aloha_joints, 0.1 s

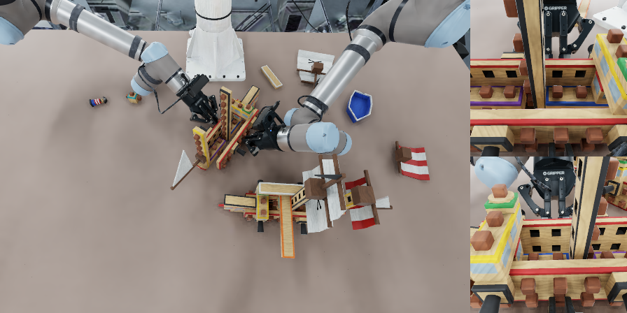R joints 11 -62 78 -16 72 24, 349 -4 22, 46 64 -62, 81 -59 -1, 13. L joints -39 -133 -51 -163 -151 37, 426 103 24, -40 -55 -73, -81 58 0, 13. Camera 803 7 704, -42 7 -91, 6 100 5
[-0.677, -2.322, -0.887, -2.846, -2.634, 0.645, 0.15, 0.184, -1.082, 1.359, -0.272, 1.262, 0.423, 0.15]

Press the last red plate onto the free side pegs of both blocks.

[-0.669, -2.315, -0.922, -2.788, -2.624, 0.676, 0.00, 0.184, -1.082, 1.359, -0.272, 1.262, 0.423, 0.00]
